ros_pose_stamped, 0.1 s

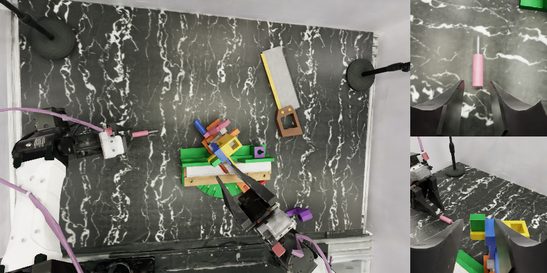R 339 34 227, 77 63 12, 63 -78 1, 39. L 415 273 38, 18 -88 -44, -98 -20 0, 31. Camera 458 179 723, -6 -18 -98, 2 -98 18
right_pose: {position: {x: 0.3392, y: 0.0341, z: 0.2274}, orientation: {x: -0.625, y: -0.226, z: -0.706, w: 0.246}}
right_gripper: {position: 0.0390}
left_pose: {position: {x: 0.4149, y: 0.2730, z: 0.0379}, orientation: {x: 0.657, y: -0.536, z: 0.410, w: 0.335}}
left_gripper: {position: 0.0308}

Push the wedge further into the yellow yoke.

right_pose: {position: {x: 0.3390, y: 0.0339, z: 0.2274}, orientation: {x: -0.625, y: -0.225, z: -0.706, w: 0.246}}
left_pose: {position: {x: 0.4138, y: 0.2711, z: 0.0463}, orientation: {x: 0.657, y: -0.540, z: 0.407, w: 0.334}}
left_gripper: {position: 0.0321}
